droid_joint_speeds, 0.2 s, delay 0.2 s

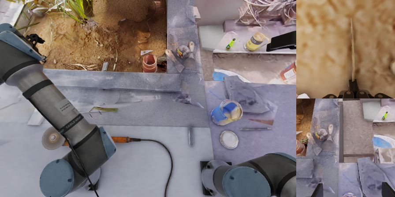R joints -73 -53 -112 -76 83 15, 374 -363 432, 48 2 -88, 0 -100 -2, 88. L joints -46 -150 -65 -47 89 63, 687 777 -91, 11 7 -99, -32 -94 -10, 2. Camera 76 2 767, 37 3 -93, 4 -100 -1

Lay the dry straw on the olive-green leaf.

[0.00, 0.00, 0.00, 0.00, 0.00, 0.00, 0.00, 0.00, 0.00, 0.00, 0.00, 0.00, 0.00, 0.98]
